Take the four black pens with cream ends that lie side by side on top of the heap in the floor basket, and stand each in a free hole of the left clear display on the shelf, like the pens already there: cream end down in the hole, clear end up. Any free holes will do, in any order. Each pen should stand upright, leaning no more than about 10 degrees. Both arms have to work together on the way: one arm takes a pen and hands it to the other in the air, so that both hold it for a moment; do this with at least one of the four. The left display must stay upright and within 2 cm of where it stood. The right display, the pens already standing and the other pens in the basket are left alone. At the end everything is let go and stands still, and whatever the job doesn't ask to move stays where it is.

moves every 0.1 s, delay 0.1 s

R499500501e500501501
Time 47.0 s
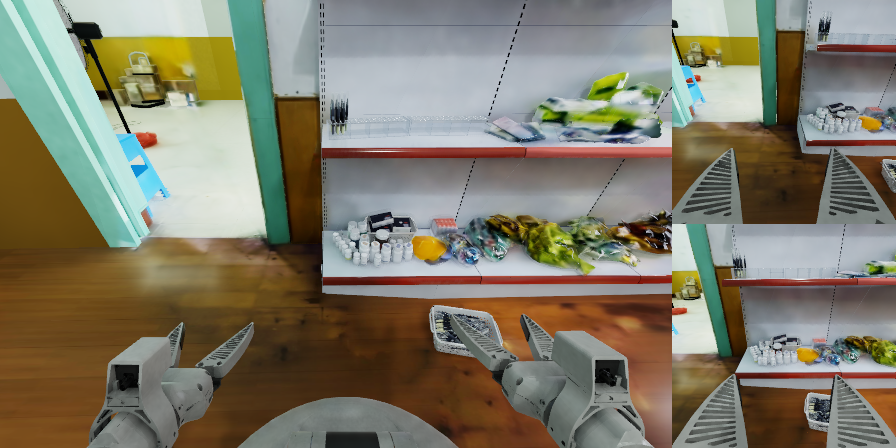C535 R566608330497534594600502502119e542560170 L440613328501538592600498500119e437557166 E500536

R497498504501500502500e502503501
R493497509503501506500e504507503
R489495513505501509500e506511504
R486492517507501511500e507515506
R484490520507502513500e509518507
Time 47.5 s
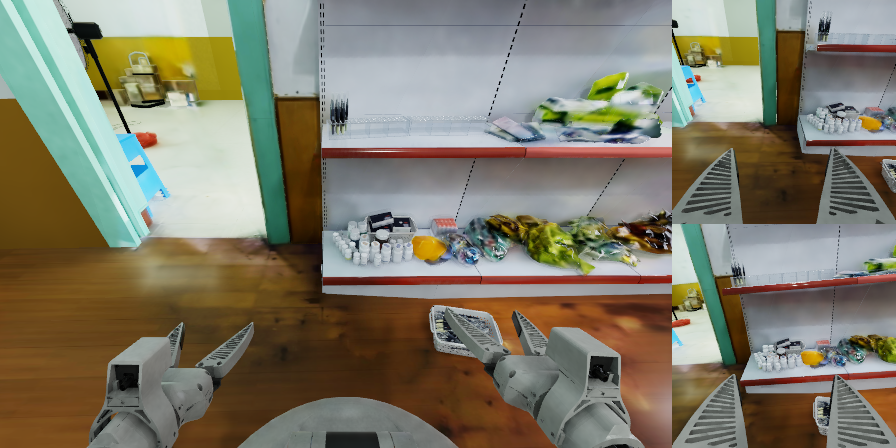C535 R563607333495530595599511501119e543563171 L440613328501538592600498500119e437557166 E500536

R483491523507502515500e511521509
R482492525508502517500e513524512
R482494526507503519500e514526514
R482497527506503520500e516527517
R482502528504503521500e517529520
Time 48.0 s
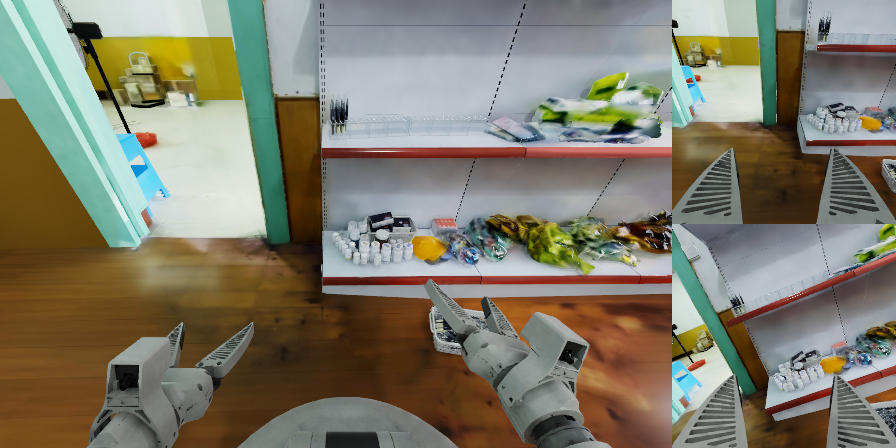C535 R555604344493517598591541499119e549574176 L440613328501538592600498500119e437557166 E500536

R482509528502503522500e519530523
R482516529500503522500e520530526
R483524529497503522500e521530529
R483533528494502521500e522529532
R482542527491502520500e523528534
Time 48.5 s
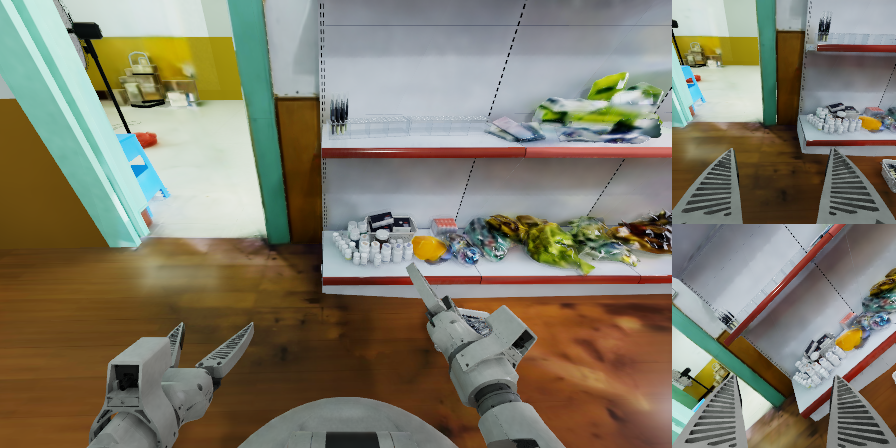C535 R545614357493517598568573492119e558587188 L440613328501538592600498500119e437557166 E500536

R483551525488502519500e523526537
R484558523486502517500e523524539
R487565519483503514500e524521541
R492570514481503512500e524518542
R498572509480503509500e524515543
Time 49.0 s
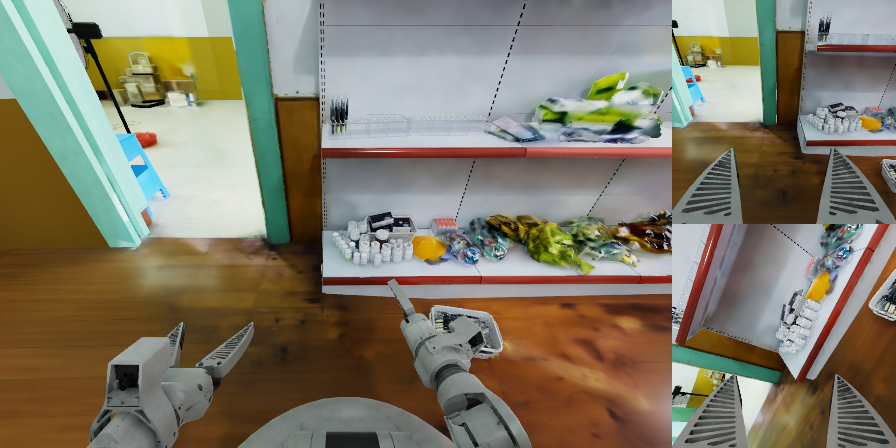C535 R536645366488540591540586467119e569599205 L440613328501538592600498500119e437557166 E500536

R504574504478504507500e524512543
R512573499477505505500e524509544
R521569494477506503500e524506543
R529565489477506502500e523502541
R535558486477507500500e522500540
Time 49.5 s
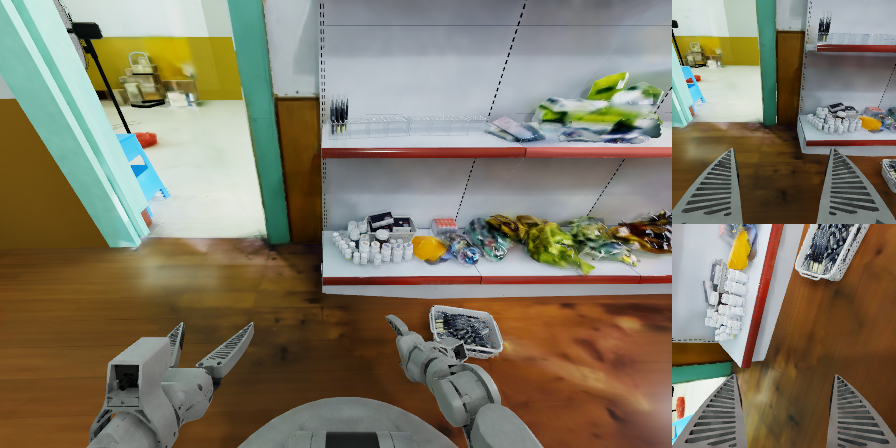C535 R539684362488573568526568431119e580603225 L440613328501538592600498500119e437557166 E500536

R540551483478508499500e521498538
R544542482479510499500e520495536
R547534481480510498500e518494533
R547526481482510498500e517493530
R544519481484510498500e516492526
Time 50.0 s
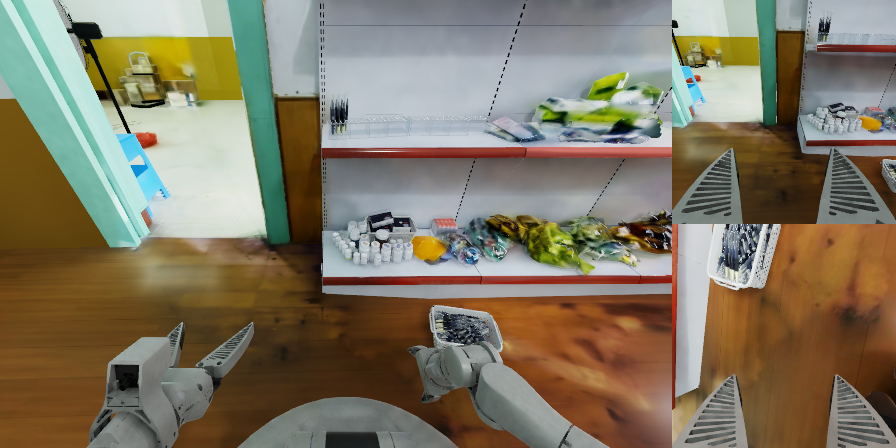C535 R557708349495593535513536408119e589602242 L440613328501538592600498500119e437557166 E500536

R541513481485510498500e514492523
R536508484487509498500e512492520
R530504487490508499500e510493517
R524502490492507499500e508494512
R519501492494505499500e506495509
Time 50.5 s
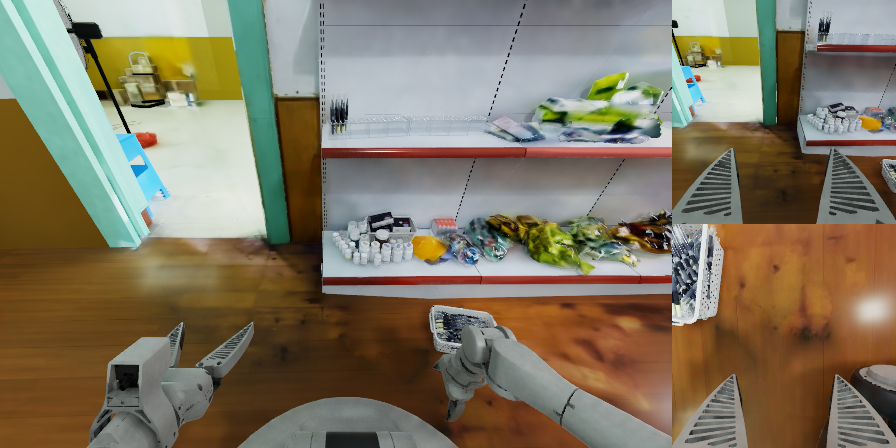C535 R573713339500599513499513401119e595598252 L440613328501538592600498500119e437557166 E500536

R511500495497503499500e504497506
R506500498e502499502
R502500499
hold
hold
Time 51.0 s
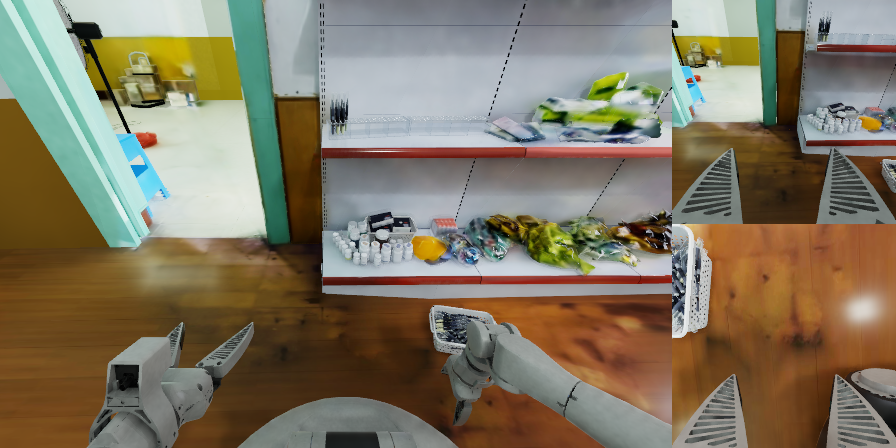C535 R577714338501600509495509401119e596597254 L440613328501538592600498500119e437557166 E500536

hold
B504497502
B508494504
B512491505
B516489506
B517487506
B518487506
B518486506
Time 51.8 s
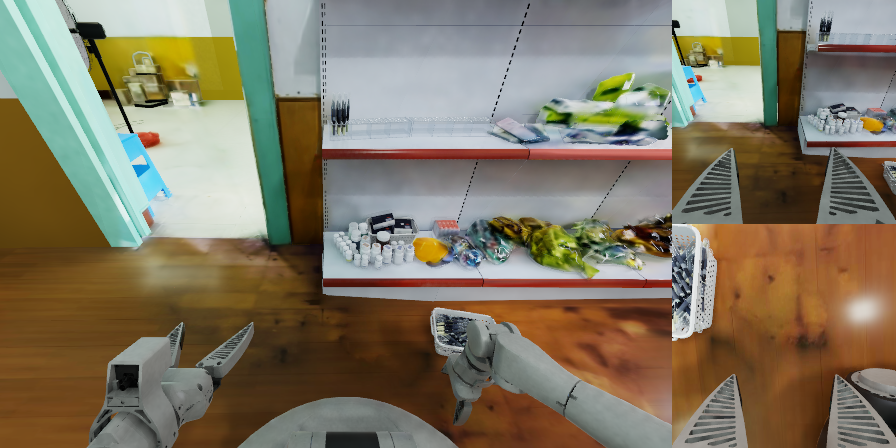C535 R580714334501600509494509401119e599598250 L443614325502538592600498499119e438558163 E500536

B518486505
B518486506
B518486506
B518486506
B518486506
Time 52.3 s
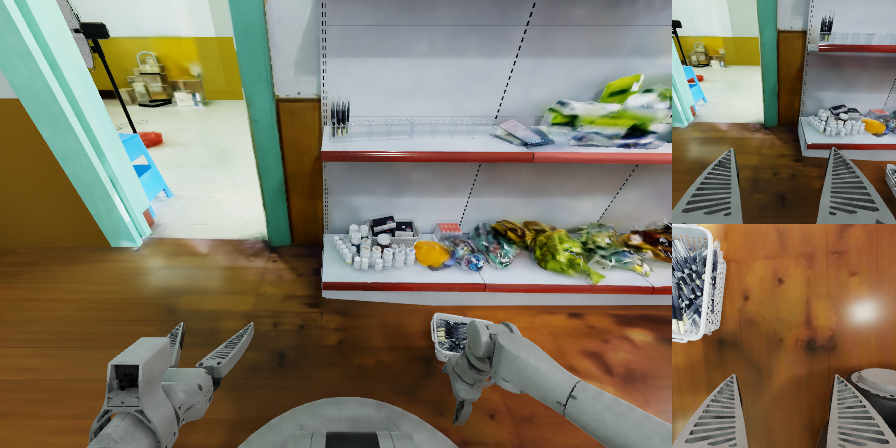C534 R582711339501600509494509401119e601595254 L445611330502538592600498499119e440555168 E500536

B518486506
B518486506
B518486506
B518486506
B518486506
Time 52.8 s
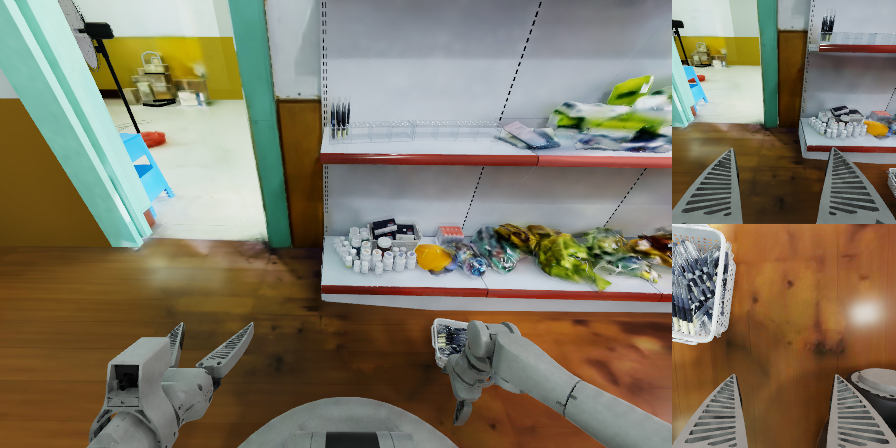C536 R581716337501600509494509401119e599599252 L443615328502538592600498499119e439559166 E500536

B518486506
B518486505
B518486505
B518485506
B518485506
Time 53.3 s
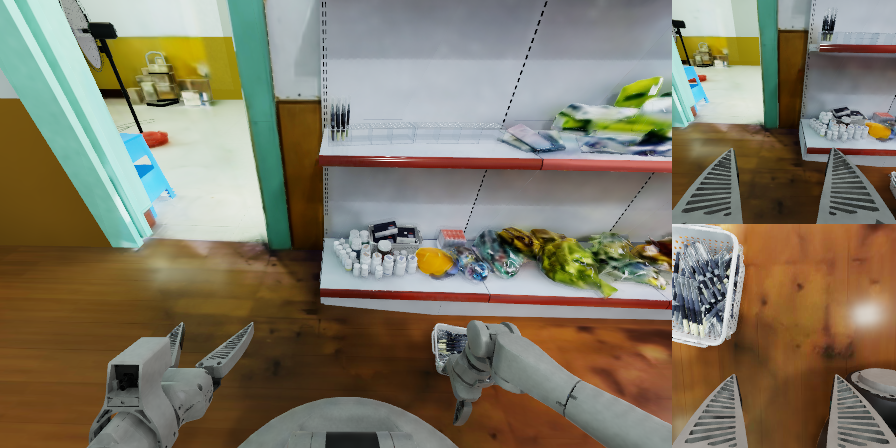C536 R583716339501600509497509400119e604600256 L445615326499538592600498502119e446560164 E500536

B518485506
B518486506
B518486506
B518486506
B518486506
